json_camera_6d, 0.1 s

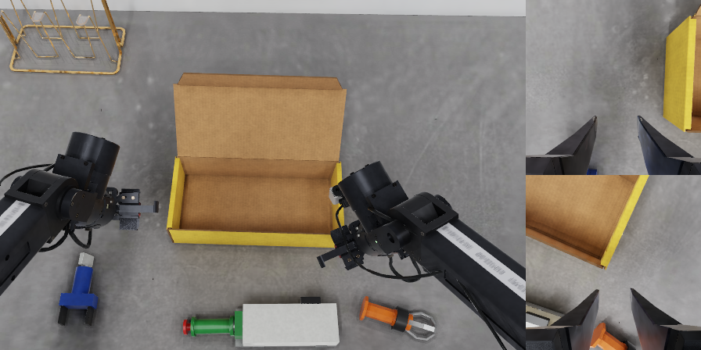R 154 107 802, -7 21 98, 92 -37 14, 32. L -242 61 809, -2 13 99, 100 2 1, 40. Camera 853, 1 -45 -89
{"right": {"position": [0.154, 0.107, 0.802], "rotation": [-0.389, -0.906, 0.167, 0.919, -0.368, 0.141], "gripper": 0.032}, "left": {"position": [-0.242, 0.061, 0.809], "rotation": [0.017, -0.991, 0.132, 1.000, 0.019, 0.014], "gripper": 0.040}}

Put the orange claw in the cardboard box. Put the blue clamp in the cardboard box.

{"right": {"position": [0.157, 0.118, 0.798], "rotation": [-0.469, -0.864, 0.185, 0.880, -0.438, 0.185], "gripper": 0.033}, "left": {"position": [-0.258, 0.090, 0.805], "rotation": [0.017, -0.973, 0.231, 1.000, 0.021, 0.014], "gripper": 0.041}}
